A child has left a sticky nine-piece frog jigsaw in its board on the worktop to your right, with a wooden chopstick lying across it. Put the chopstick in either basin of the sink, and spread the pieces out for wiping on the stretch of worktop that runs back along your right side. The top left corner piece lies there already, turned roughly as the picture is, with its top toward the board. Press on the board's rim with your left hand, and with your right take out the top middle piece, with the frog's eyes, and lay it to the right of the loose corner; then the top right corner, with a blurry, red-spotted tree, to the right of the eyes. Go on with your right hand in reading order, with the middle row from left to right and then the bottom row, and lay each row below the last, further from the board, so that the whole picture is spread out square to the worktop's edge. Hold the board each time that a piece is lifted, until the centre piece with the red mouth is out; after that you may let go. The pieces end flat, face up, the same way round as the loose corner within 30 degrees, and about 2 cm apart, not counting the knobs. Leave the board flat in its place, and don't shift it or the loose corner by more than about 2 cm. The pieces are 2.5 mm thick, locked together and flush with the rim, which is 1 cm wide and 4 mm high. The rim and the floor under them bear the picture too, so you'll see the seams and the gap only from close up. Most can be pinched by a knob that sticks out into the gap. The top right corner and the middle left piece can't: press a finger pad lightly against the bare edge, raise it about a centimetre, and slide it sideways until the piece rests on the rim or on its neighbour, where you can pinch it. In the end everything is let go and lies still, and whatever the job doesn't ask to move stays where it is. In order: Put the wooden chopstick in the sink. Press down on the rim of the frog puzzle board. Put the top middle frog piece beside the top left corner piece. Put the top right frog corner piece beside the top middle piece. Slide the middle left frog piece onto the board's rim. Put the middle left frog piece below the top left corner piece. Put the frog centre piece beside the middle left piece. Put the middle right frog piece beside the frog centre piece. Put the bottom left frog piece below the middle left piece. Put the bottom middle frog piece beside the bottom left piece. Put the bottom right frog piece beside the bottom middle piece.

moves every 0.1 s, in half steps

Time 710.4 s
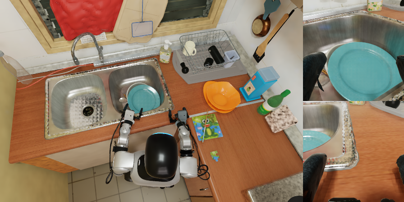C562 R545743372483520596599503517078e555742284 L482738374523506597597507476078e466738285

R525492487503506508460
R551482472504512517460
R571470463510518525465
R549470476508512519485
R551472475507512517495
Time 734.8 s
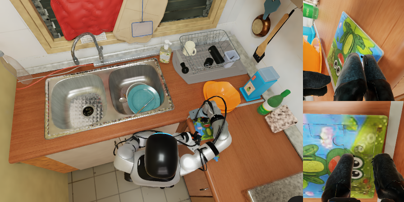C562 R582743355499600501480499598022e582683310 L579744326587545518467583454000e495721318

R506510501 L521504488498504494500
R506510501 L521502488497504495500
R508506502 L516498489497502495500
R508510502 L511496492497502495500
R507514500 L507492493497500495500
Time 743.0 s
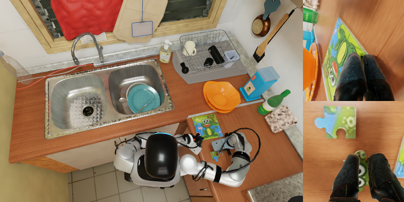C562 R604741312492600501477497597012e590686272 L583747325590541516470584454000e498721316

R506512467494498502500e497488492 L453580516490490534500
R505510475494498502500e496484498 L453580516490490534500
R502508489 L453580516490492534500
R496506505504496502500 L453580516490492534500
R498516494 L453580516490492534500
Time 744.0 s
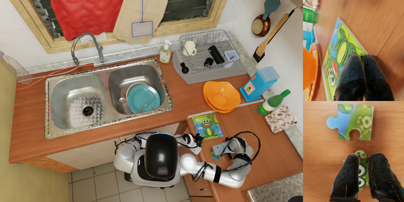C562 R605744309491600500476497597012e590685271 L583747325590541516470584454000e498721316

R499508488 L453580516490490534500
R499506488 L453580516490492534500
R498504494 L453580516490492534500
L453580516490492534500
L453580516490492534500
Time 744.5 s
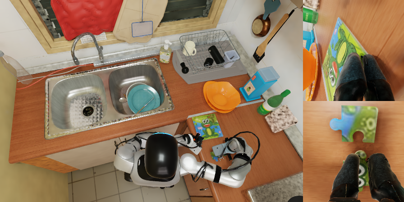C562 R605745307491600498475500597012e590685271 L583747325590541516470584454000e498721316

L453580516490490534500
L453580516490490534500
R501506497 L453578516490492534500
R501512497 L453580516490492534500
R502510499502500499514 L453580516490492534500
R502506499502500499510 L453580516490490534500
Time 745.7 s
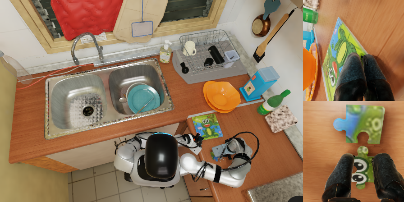C562 R605745306492600496475502597022e590685272 L583747325590541516470584454000e498721316

R496460522506516501506 L453580516490490534500
R493474539507532500506 L453580516490492534500
R491488550507542500500 L453580516490492534500
R490490553506546498500 L453580516490492534500
R489490554506546498500 L453580516490490534500
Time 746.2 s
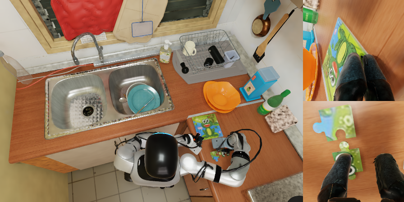C562 R605741313493600500499499600027e590684272 L583747325590541516470584454000e498721316

R489490551506546498500 L453580516490490534500
R490490553507546500500 L453580516490492534500
R490490553509546499500 L453580516490492534500
R490490553509546499500 L453580516490492534500
R492490552508546497500 L453580516490490534500
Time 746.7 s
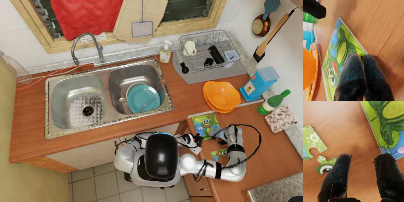C562 R603740323496600505532496595027e591684278 L583747325590541516470584454000e498721316

R492490552506546498500 L453580516490490534500
R492490552506546498500 L453580516490492534500
R492492552508548497500 L453580516490492534500
R494492551508548497500 L453580516490492534500
R495494549509548499500 L453580516490492534500
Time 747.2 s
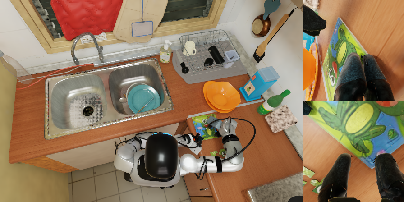C562 R601740333501600508561493579027e591683288 L583747325590541516470584454000e498721316

R497494551509548499500 L453580516490490534500
R495496552509548499500 L453580516490490534500
R495498549506548498500e490516553 L453580516490490534500
R495496549506548498500e488520552 L453580516490492534500
R496488557510548498500 L453580516490492534500
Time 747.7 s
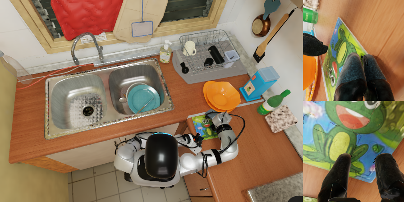C562 R599743342506600507584491554027e589685300 L583747325590541516470584454000e498721316

R497480563515548497500 L453580516490490534500
R498490550510546498500 L453580516490490534500
R498492533508532497500 L453578516490492534500
R501494526506528498500 L453580516490492534500
R503498525506524498500 L453580516490490534500
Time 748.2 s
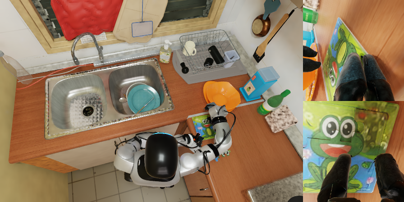C562 R598743350511599509595487530027e584688309 L583747325590541516470584454000e498721316

R499500527506522498500 L453580516490490534500
R501502519504516499500 L453580516490492534500
R502502513504510499500 L453580516490492534500
R502504510504506499500 L453580516490490534500
R502506510504504499500 L453580516490490534500
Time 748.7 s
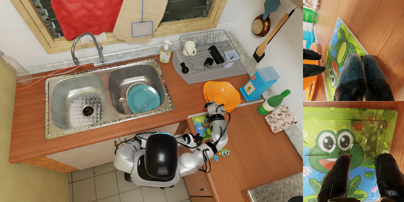C562 R598746352512599508597486521027e582690313 L583747325590541516470584454000e498721316

R501504512 L453580516490490534500
R501498512 L453580516490492534500
R500492510 L453580516490492534500
R500492507 L453580516490492534500
R500492507 L453580516490490534500
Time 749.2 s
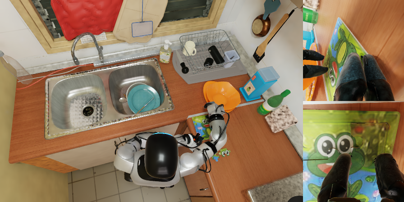C562 R598747352512599509597486519027e581691313 L583747325590541516470584454000e498721316

R500492507 L453580516490490534500
R500490507 L453580516490490534500
R500490507 L453580516490492534500
R501492504 L453580516490492534500
R501496502 L453580516490492534500
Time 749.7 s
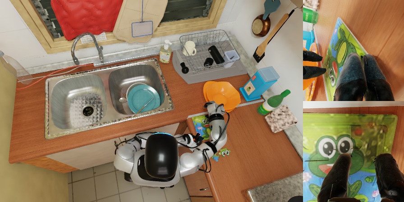C562 R598746353512599510597486520027e581691313 L583747325590541516470584454000e498721316

L453580516490490534500
L453580516490490534500
R502504499 L453580516490492534500
R502510499 L453580516490492534500
R502512499 L453580516490492534500
R500512500 L453580516490490534500
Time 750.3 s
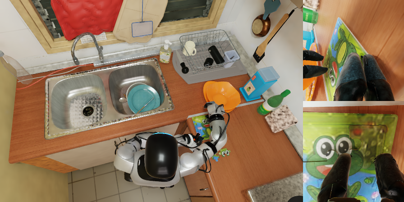C562 R598747353513599510597486520027e582692313 L583747325590541516470584454000e498721316

R500508500 L453580516490490534500
R500506500 L453580516490492534500
R506504501 L453580516490492534500
R514504503 L453580516490490534500
R513504501 L453580516490490534500
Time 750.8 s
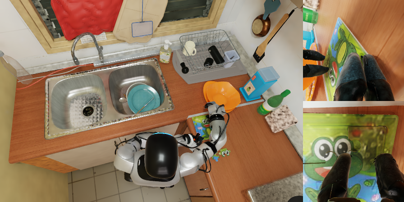C562 R599748353510599511597488520027e581692313 L583747325590541516470584454000e498721316

R510500500 L453580516490490534500
R509496499 L453580516490492534500
R509492499 L453580516490492534500
R509490499 L453580516490490534500
R509490496 L453580516490490534500
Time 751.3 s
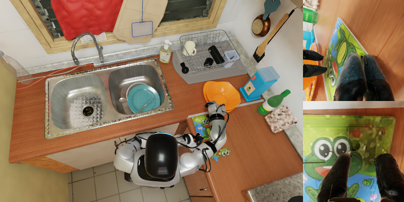C562 R599747354510599511597488520028e581691314 L583747325590541516470584454000e498721316

R509488496 L453580516490492534500
R512488496 L453580516490492534500
R511492492 L453580516490492534500
R512496489 L453578516490490534500
R510498486 L453580516490490534500
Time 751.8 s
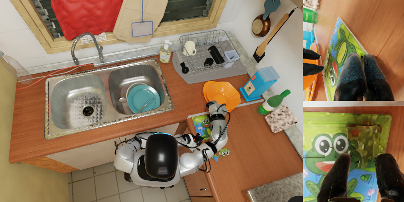C562 R599745353510599511597488521028e582690313 L583747325590541516470584454000e498721316

R510500486 L453580516490490534500
R506502488 L453580516490492534500
R506504491 L453580516490492534500
R500506493 L453580516490492534500
R495508493 L453580516490490534500
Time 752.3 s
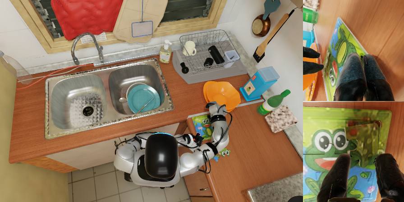C562 R599745352512599511597486521028e583690311 L583747325590541516470584454000e498721316

R493506493e502492496 L453580516490490534500
R491502494e502490496 L453580516490490534500
R500502490495492506494 L453580516490492534500
R508504487492484510494 L453580516490492534500
R518500490493484507500 L453580516490490534500
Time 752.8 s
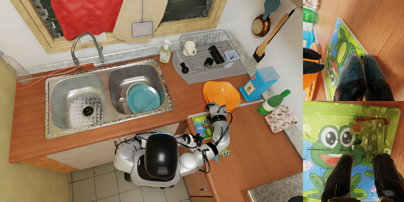C562 R598745351507599510596491525023e583688311 L583747325590541516470584454000e498721316

R522500490493484505500 L453580516490490534500
R520502491493482507500 L453580516490492534500
R517502493493484505500 L453580516490492534500
R517504493495488503500 L453580516490492534500
R511506495495490503500 L453580516490490534500
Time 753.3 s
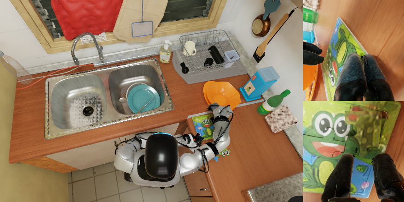C562 R601745349500600506593498536023e583688311 L583747325590541516470584454000e498721316

R508506497497494502500 L453580516490490534500
R508506497 L453580516490492534500
R505506497 L453580516490492534500
R505506497 L453580516490492534500
R504506495 L453580516490490534500
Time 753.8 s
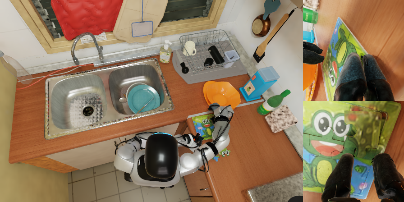C562 R602745349499600506593499538023e583689311 L583747325590541516470584454000e498721316

R505504497 L453580516490490534500
R503502498 L453580516490490534500
R503502498 L453580516490492534500
L453580516490492534500
L453580516490492534500
L453580516490490534500
L453580516490490534500
R500502500500502500500 L453580516490492534500
R500506500499504498500 L453580516490492534500
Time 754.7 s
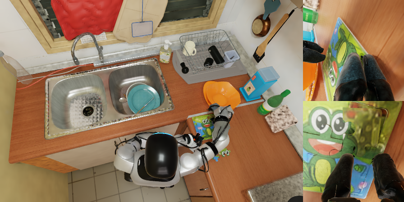C562 R602746349500600505593499538023e583689311 L583747325590541516470584454000e498721316

R498510501 L453580516490492534500
R499512503 L453580516490490534500
R498508504 L453580516490490534500
R498504504 L453580516490492534500
R497500502 L453580516490492534500
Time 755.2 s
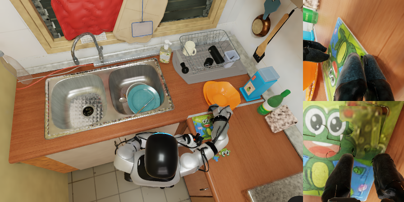C562 R603747349501600504593497536023e582690312 L583747325590541516470584454000e498721316

L453580516490492534500
L453580516490490534500
L453580516490490534500
L453580516490490534500
L453580516490492534500
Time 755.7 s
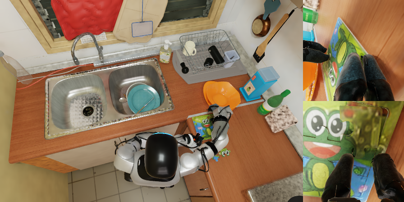C562 R602748349501600504593498536023e582690312 L583747325590541516470584454000e498721316

L453580516490492534500
L453580516490492534500
L453580516490490534500
L453580516490490534500
R498500501502500499494 L453580516490492534500
R497500502500500500494 L453580516490492534500
R497500502500500500489 L453580516490490534500
R498500501500500500491 L453580516490490534500
